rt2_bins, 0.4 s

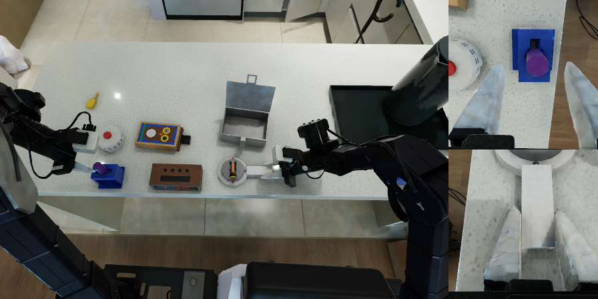R 331 -30 17, -3 82 -58, 100 4 1, 26. L 299 410 123, 2 -36 -93, -100 -5 0, 46. Camera 72 74 691, 43 2 -90, 4 -100 0

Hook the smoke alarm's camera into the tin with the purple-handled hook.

0 128 128 128 128 128 128 255 126 125 114 126 129 130 138
